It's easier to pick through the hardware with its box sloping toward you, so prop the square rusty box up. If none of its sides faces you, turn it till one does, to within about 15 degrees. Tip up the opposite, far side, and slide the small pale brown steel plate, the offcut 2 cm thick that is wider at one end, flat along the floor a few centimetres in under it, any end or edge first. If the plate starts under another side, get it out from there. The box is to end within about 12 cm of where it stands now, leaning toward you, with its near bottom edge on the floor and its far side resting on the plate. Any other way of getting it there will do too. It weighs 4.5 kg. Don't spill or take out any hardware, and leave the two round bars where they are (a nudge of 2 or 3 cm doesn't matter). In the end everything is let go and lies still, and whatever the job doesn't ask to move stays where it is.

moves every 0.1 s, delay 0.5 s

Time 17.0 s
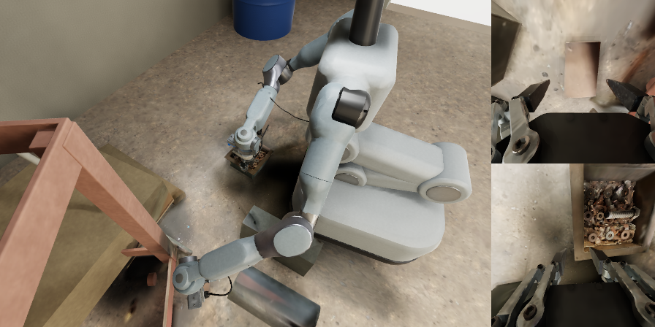C555 R502761425507598516559483579046e538661490 L451773297498599514401500484100e532660309

R499508501500500501460 L500509500500499500460
R501503499500500500460 L501503501500499500460
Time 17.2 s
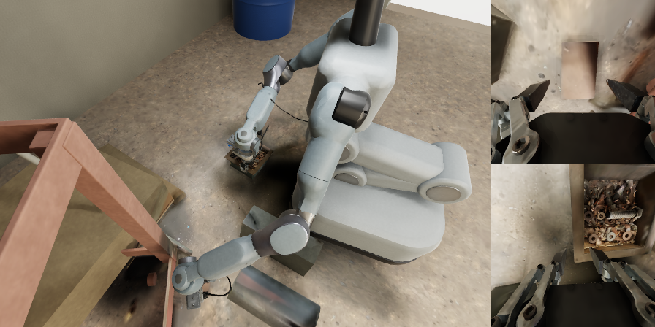C555 R503764425507599516560483579046e538661490 L450777297498599514401500485100e529661312

R501501499500500500465 L500501500500500500460
R502500501500500500478 L502501500500500500460
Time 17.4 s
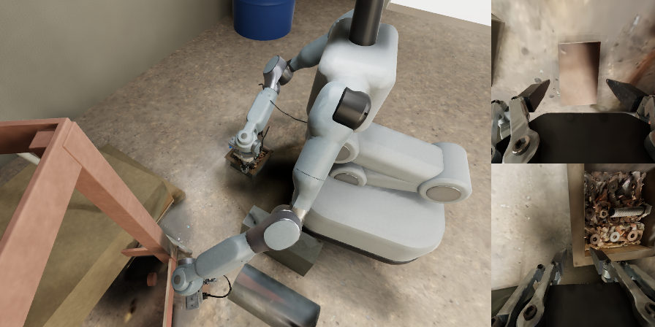C555 R504767426508598515560483578046e538661490 L450781297499599514401501486100e526662315

R501500501500500500477 L502501501500500500460
R501500501500500499477 L502501501500500499460
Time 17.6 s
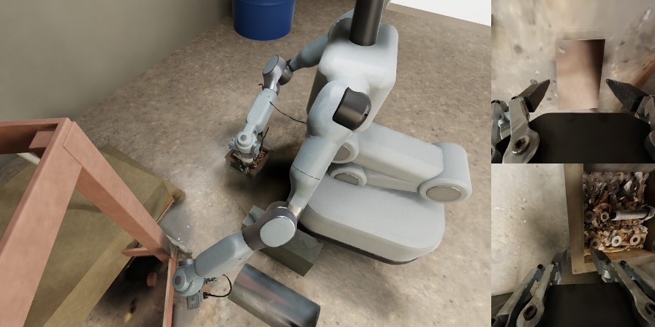C555 R503770428507598516560483578040e538661490 L449784298499599515401501485096e524663317

R502499501
R502498501
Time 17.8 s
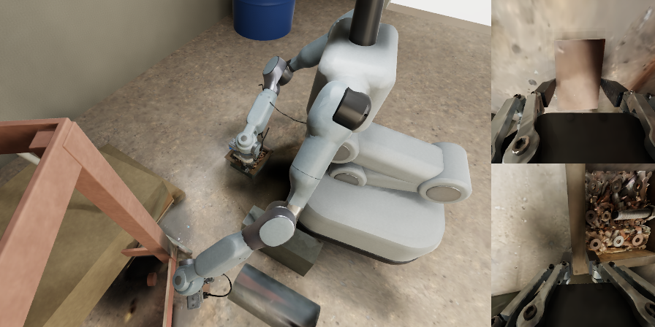C555 R503770427507599516560483578023e538661490 L449784298498599515401501484076e523663317

R502497502 L501499500
R502495503 L501498500
